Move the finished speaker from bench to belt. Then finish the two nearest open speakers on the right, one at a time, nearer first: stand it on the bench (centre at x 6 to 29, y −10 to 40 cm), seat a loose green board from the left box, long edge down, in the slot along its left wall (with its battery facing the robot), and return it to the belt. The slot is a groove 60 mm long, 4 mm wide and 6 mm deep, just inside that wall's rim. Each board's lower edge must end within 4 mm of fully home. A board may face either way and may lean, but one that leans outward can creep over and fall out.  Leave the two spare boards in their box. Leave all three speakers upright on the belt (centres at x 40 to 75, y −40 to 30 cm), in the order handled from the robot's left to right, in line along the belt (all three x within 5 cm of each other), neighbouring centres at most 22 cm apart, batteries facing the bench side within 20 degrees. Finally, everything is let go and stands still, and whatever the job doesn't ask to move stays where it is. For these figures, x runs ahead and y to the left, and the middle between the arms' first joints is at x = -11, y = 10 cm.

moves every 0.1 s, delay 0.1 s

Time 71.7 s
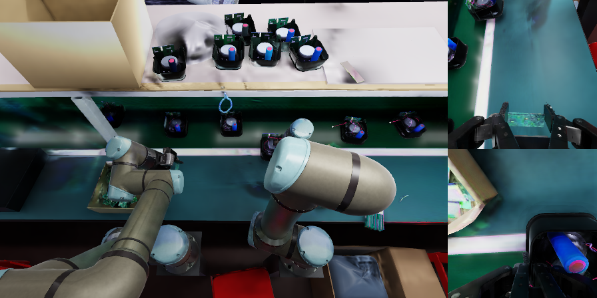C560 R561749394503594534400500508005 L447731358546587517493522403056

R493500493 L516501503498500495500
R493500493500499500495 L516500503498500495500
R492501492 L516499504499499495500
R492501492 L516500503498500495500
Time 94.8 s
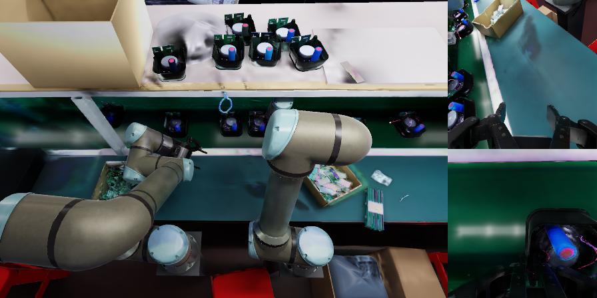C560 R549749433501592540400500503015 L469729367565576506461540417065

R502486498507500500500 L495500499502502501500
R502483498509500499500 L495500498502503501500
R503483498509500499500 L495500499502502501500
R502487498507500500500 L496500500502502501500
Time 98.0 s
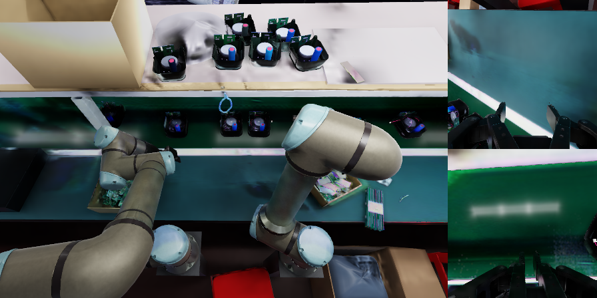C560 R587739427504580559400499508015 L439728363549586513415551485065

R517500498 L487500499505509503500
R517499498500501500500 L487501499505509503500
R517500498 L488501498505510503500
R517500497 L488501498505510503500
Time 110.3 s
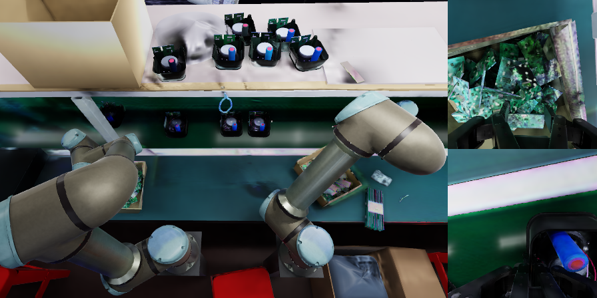C560 R665756418507594534402500519005 L387749357528596495536494593056

L500486501
R500498499 L500487501
R500496499 L500488501
R500495499 L500486501
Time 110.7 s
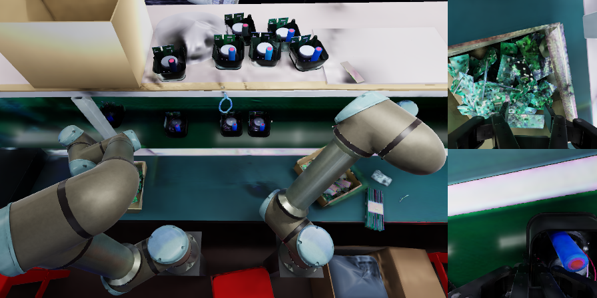C560 R665755418506594533402500519005 L387745357528596495536494593056

R501493501 L499487501
R501493501 L499488501
R502493501 L499489500
R501494501 L500491500
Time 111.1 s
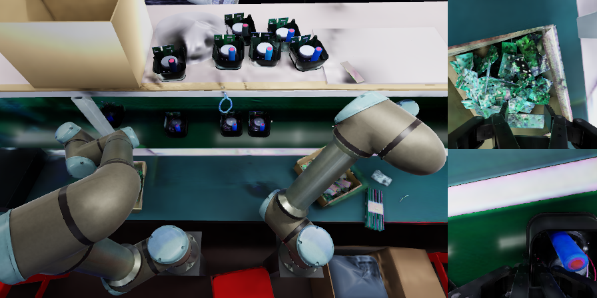C560 R665754418506594533402500519005 L387741357528596495536494593056

R501488501 L500482500
R501482501 L499472501
R502484501 L499476501
R501492501 L499489501
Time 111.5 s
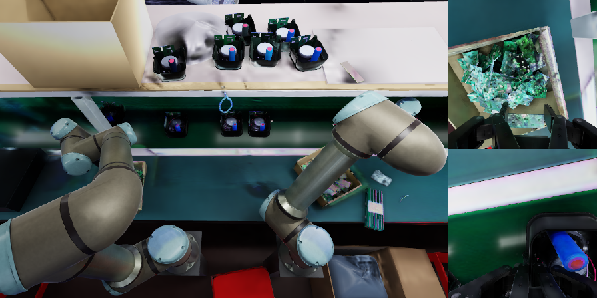C560 R665751418506594533402500519005 L387734357528596495536494593056

R501497501
R501497501
R501497501
R501497501
R501497501
R501498501
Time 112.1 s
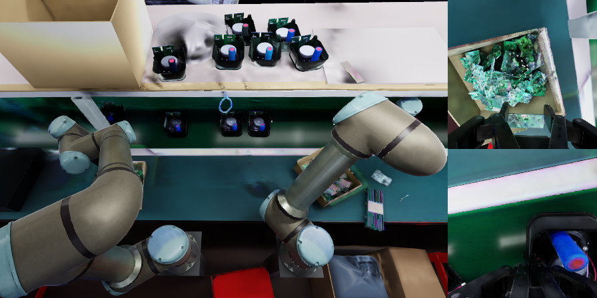C560 R665750418506594533402500519005 L387732357528596495536494593056

hold
hold
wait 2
R496500500 L503500500499496500500
R493500499 L507500500498491499500
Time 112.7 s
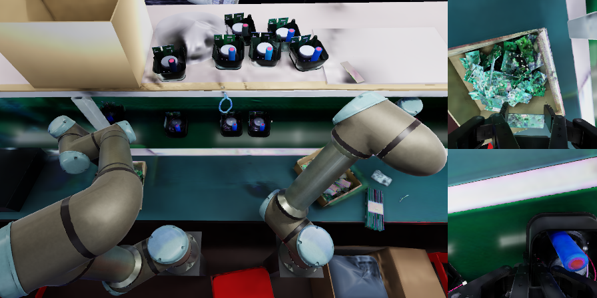C560 R666750418507594533402500519005 L387732357528596496535494593056

R487500499 L512500501496485499500
R484501498 L514500502496482499500
R482501499 L516500502495480499500
R482501498499499500495 L516500502495480499500
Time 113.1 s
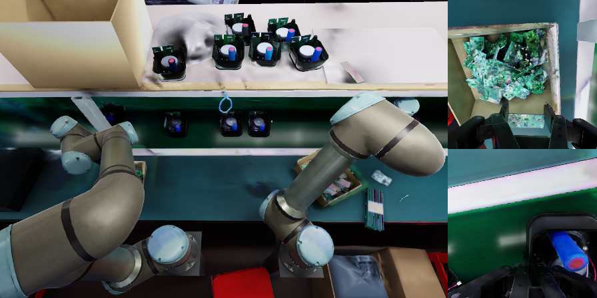C560 R662749418507594534402500519005 L390732358529596497518498598056

R482501499 L516500502495480499500
R482501498 L515500502495480500500
R483501498 L516500501495479499500
R483501498 L516500501495480499500
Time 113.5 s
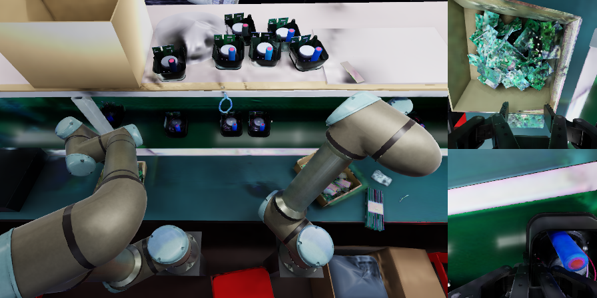C560 R656749417507594533402500519005 L396732358531595499492504600056

R482501499500499501495 L516500501495480499500
R482501499 L516500502495481499500
R482501498 L516500502495481498500
R482501498 L516500502495481498500
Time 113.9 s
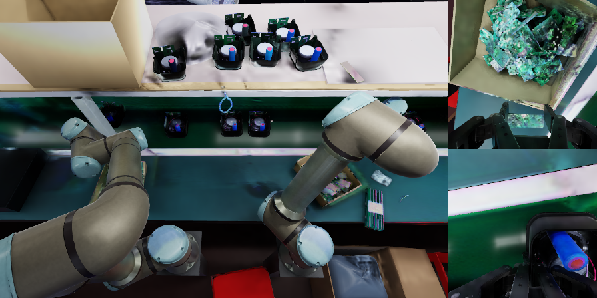C560 R650749417506594533402500518005 L401732359532595501467511594056

R482501498 L516500501495481498500
R482501499500499500495 L516500501494482498500
R482501498 L516500501495482497500
R482501498 L516500502494482497500
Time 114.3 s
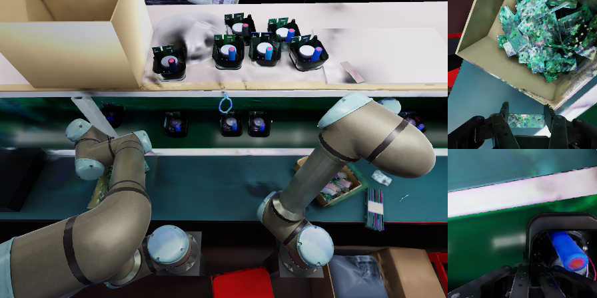C560 R644749416506594534402500517005 L406731360534594502447517583056

R482501498 L516500502495482498500
R483501498499499500495 L516500502494483498500
R483501498 L516500501495483498500
R483501498 L516501501494483497500
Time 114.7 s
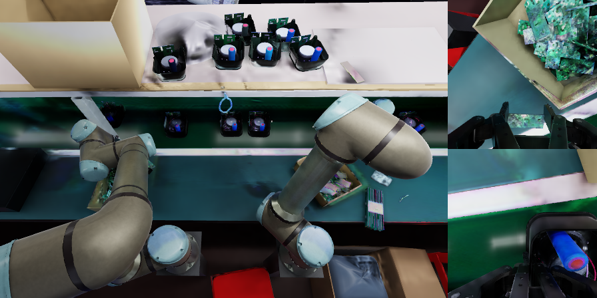C560 R638749416506594533401500516005 L412731360536593504430524567056

R482502498 L516501501494483497500
R482501499 L516500502494484497500
R482501498500499500495 L516500502494484497500
R482501498 L516500501494484497500
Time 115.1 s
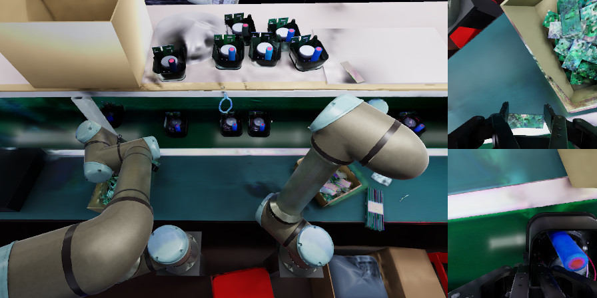C560 R632749415505594533401500516005 L417731361538592505419531549056

R482501498 L516501501494484496500
R482501499 L517500501495485496500
R483501498 L517500502494485496500
R483502498500499500495 L516500501494485497500
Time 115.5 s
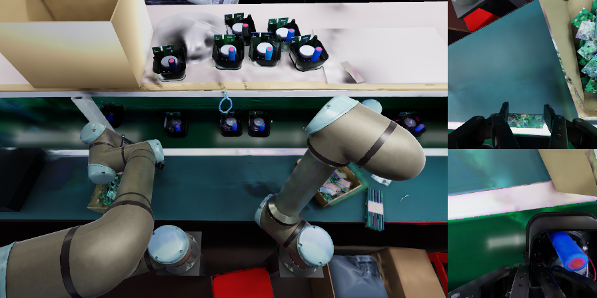C560 R626749415505594533401500515005 L423731362542591507412538530056

R482501497 L516500501493485496500
R482501497 L516500501494486496500
R482501497 L516500501494486496500
R483502497500499500495 L516501501494487496500
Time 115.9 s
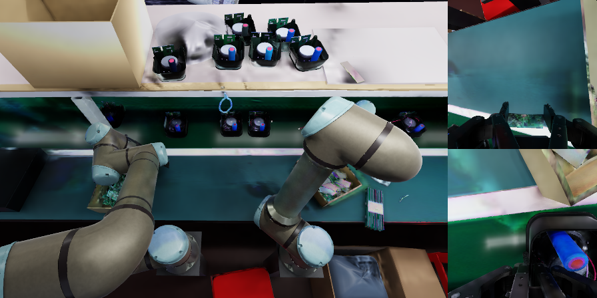C560 R621749414505594534401500514005 L428730362544589508411544510056

R483501496 L516500501493487496500
R483501496 L516500501493487496500
R482501496 L516501501493487496500
R483501495499499500495 L516501501493487496500
